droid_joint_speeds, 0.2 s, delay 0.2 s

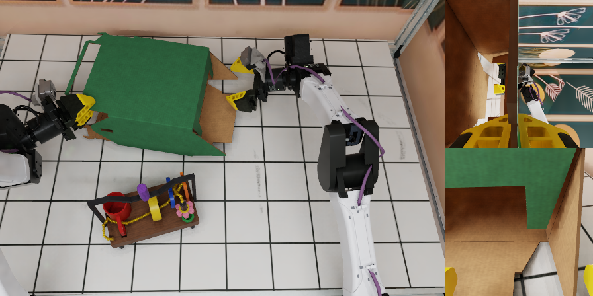R joints 9 159 136 -30 -65 -50, 578 -86 54, 14 93 -34, 99 -15 -2, 92. L joints 11 126 54 71 65 -90, 473 244 124, 58 -81 0, 1 0 100, 3. Camera 1 -4 859, 44 -5 -90, -3 -100 5

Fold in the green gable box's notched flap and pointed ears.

[0.05, -0.46, -1.08, 0.61, 0.03, 0.08, 0.01, 0.00, 0.00, 0.00, 0.00, 0.01, 0.00, 1.00]
